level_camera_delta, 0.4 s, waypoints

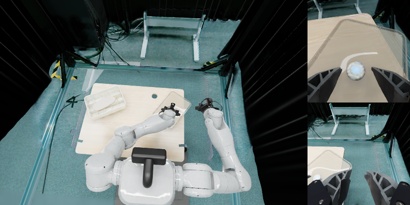R 357 1049 488, 5 70 71, 100 0 -8, 29. L 162 1242 537, 21 77 60, 94 0 -33, 55. Camera 1273, 1 90 43, 100 -1 0

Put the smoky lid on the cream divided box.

R500500500500500500501 L501513504500500500501
